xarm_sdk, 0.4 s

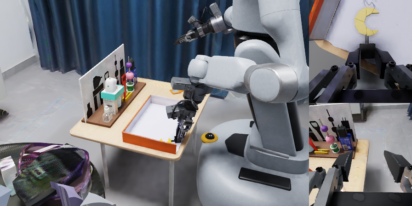R 387 -310 211, 87 15 -47, 12 -99 -9, 54. L 222 167 15, 24 12 -96, 46 -89 1, 24. Camera -54 1102 756, 32 -80 -51, -93 -36 -1
right.set_servo_cartesian([386.7, -310.0, 211.2, -168.8, -61.5, -2.7])
right.set_gripper_position(464)
left.set_servo_cartesian([222.4, 166.6, 15.2, 179.7, -15.3, 27.6])
left.set_gripper_position(204)

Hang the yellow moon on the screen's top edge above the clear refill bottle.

right.set_servo_cartesian([382.8, -280.9, 215.3, -161.6, -59.1, -7.5])
right.set_gripper_position(392)
left.set_servo_cartesian([221.9, 166.0, 27.9, 179.7, -15.3, 27.5])
left.set_gripper_position(129)
